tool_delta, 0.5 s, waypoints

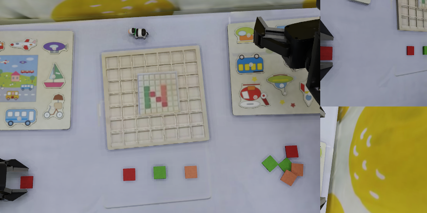R 221 621 311, -14 59 80, 98 -1 18, 107. L -285 798 36, 50 87 3, 3 2 -100, 35. Camera 837, 0 97 23, 100 0 0

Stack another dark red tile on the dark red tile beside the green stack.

L497504522499500500500
